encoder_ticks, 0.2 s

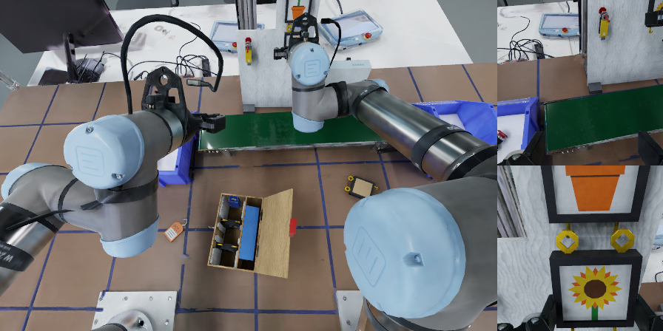R joints 100 -58 86 -176 -100 6, 822 -149 291, 83 -3 -56, -4 -100 0, 72. L joints -106 -81 -116 -28 94 -3, 516 113 379, 70 -12 -71, -17 -99 0, 88. Camera 183 -26 814, 41 5 -91, -1 -100 -6
3183,1393,3031,48,905,2118,72,846,1130,723,1735,3119,2014,88

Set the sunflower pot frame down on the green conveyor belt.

3188,1377,3067,12,899,2117,60,846,1130,723,1735,3119,2014,88
